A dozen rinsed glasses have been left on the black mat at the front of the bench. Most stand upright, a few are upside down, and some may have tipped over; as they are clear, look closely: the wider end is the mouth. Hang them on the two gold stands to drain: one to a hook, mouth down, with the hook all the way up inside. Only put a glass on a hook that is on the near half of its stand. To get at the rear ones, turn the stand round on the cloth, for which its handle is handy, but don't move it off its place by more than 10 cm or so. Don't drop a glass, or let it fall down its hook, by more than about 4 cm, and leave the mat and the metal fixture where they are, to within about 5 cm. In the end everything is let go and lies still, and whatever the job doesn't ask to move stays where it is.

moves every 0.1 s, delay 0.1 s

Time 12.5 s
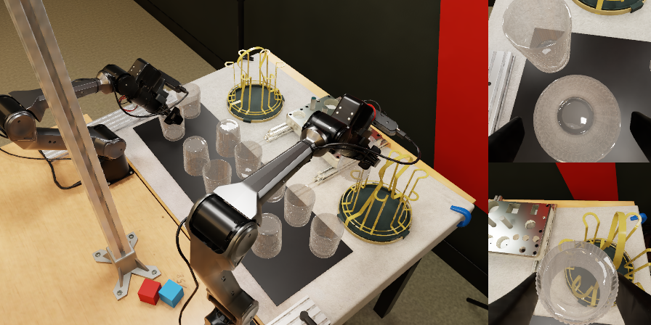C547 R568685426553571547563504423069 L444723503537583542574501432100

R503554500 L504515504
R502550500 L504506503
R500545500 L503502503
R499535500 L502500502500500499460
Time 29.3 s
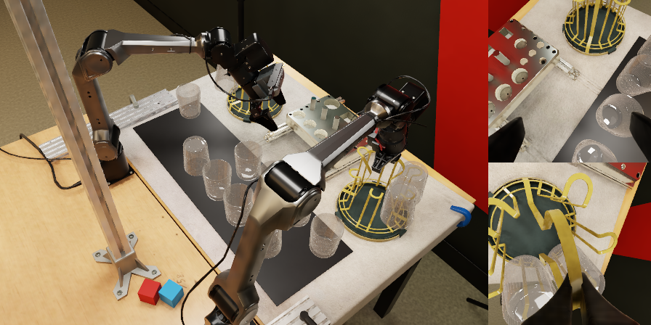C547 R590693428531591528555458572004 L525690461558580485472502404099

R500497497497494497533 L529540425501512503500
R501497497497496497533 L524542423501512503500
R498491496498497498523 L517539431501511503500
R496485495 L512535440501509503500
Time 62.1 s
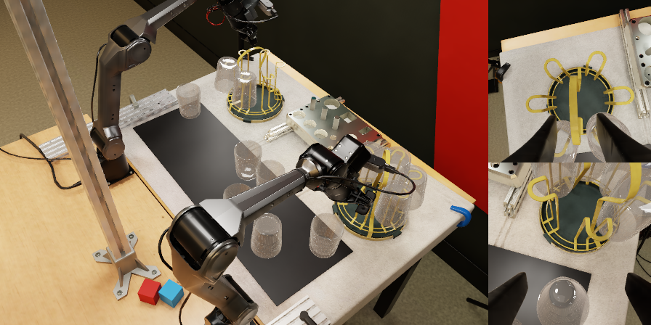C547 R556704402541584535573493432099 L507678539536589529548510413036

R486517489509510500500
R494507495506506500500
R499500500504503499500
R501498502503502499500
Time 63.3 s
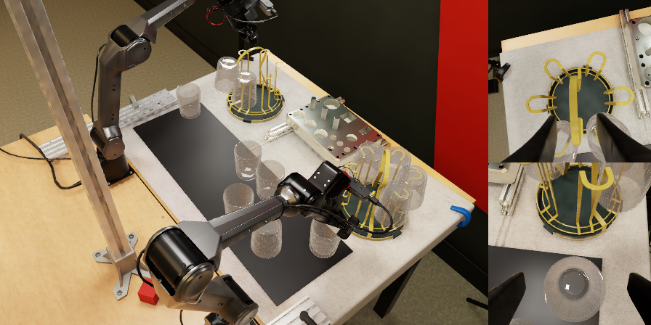C547 R552708400544581538566499425099 L507678540536589529548510413036

R499506500 L501504501
R499513500 L502508502
R498530500 L506519506
R498544501 L509527508
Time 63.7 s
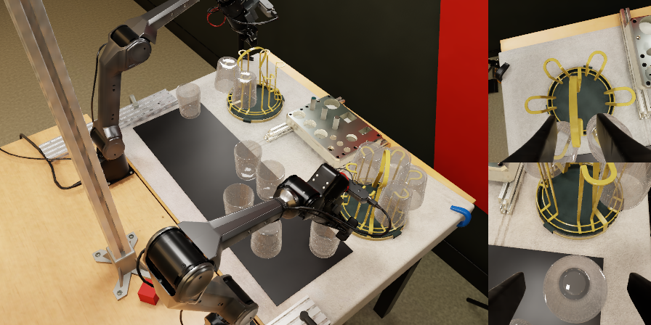C547 R551712399545581539566499425099 L507681540536589529548510413036

R498547501 L511530509
R499544501 L511530510
R501527501 L508522507
R503514501 L505512504
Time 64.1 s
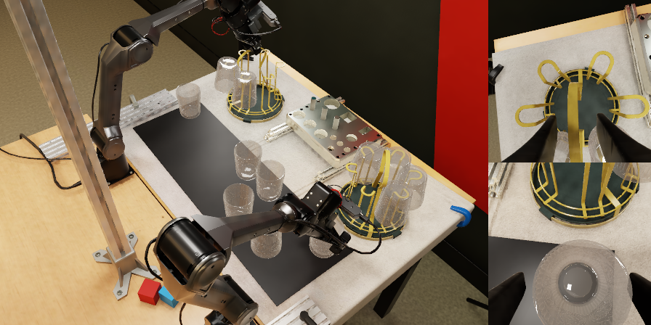C547 R550726400544581539567500425099 L510690542536589529548510413036

R503505500499501500460 L503504502500501500464
R502503499499501500460 L501501502500501500464
R501501499498501500460 L501501501500500500479
R501500499498500500460 L501502501
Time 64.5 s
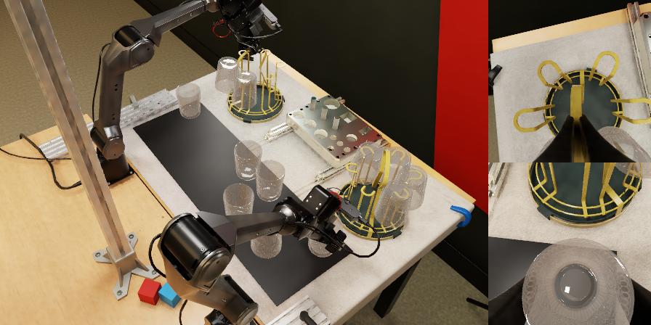C547 R551726400545581539566500425076 L511690543536588530547510413004

R500483500500501500460 L501502501498496499500
R498466501501501501460 L501502501496492498500
R489453514515505503490 L501502500492484495496
R481445528530509504490 L501502500489476492496
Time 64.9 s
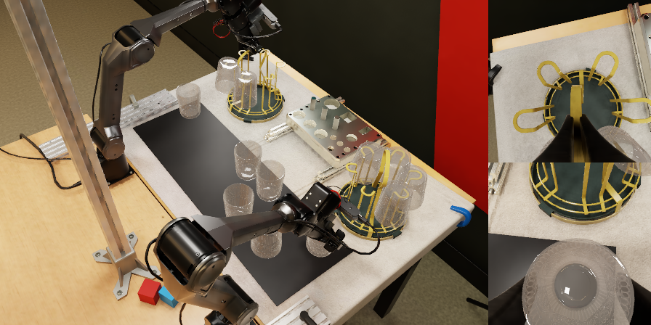C547 R549723399543582538565501424076 L511690543536588529550508414005

R470445538542510509490 L500502499485468489496
R461447540549508514490 L500502498483463487496
R459449543550504520490 L500502497481460486496
R460449546549501523490 L501502496480459485496
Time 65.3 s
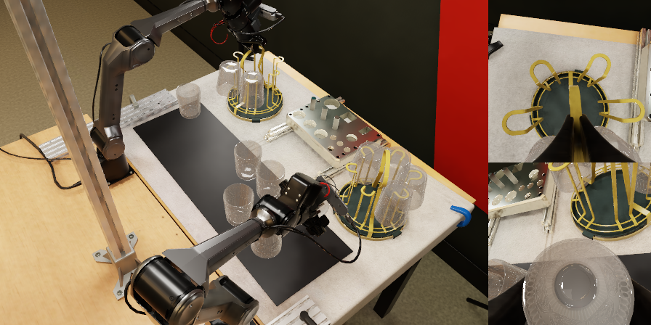C547 R539708410542564564553539425076 L511690544536588530575492434005

R462448551547497526490 L501502494480459485496
R462446555546494528490 L501502494480459485496
R460449555542490531490 L501502493480460486496
R458453554539486532490 L501502493480461486495
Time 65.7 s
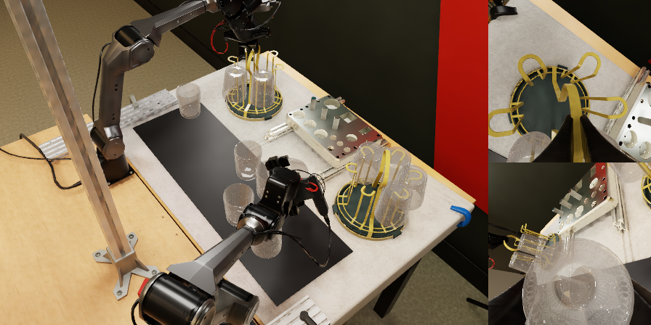C547 R527697426527536589534583456076 L511690545536588531592472473005

R460459543532485529490 L501502493480462486495
R462464532527485525490 L501502493480463486495
R473471519519489517490 L501503493481463487495
R482478511514492511490 L501503493481464487495
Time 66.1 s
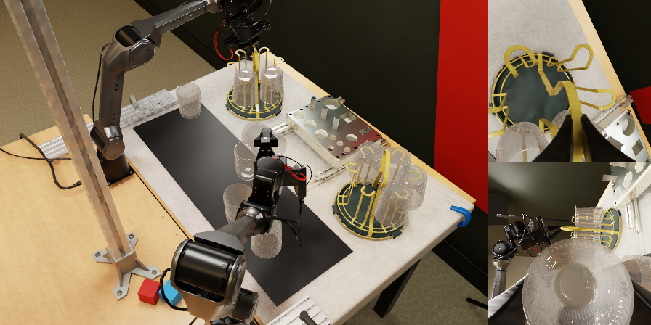C547 R513687441505508600504600492076 L511690544536588530588457520006

R491484506508495505490 L502502493481464487495
R495488503505497502490 L501503493481465487495
R498489502504498500490 L501502493482468488495
R499490502504499499490 L501503494483471489495
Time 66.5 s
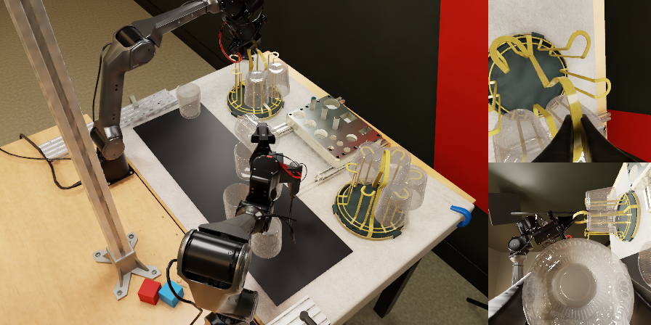C547 R511686442502504600499600496076 L511690544537588531572452551006

R499490502504499498490 L501503494486477492495
R498489502504499498490 L501502494488481493495
R499491501503499499490 L501502494491487495495
R499493501 L501502494492491497495
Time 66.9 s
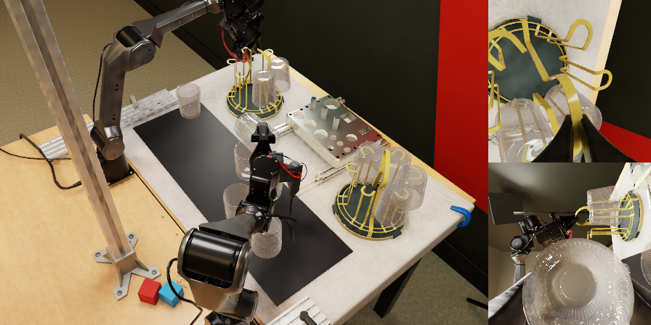C547 R511685442502503600499600497076 L511690544537588530555453569006

R500494501 L501502494494493498531
R500494501 L501502494495495498531
R500495501 L499496493496497499521
R500497501 L496490493
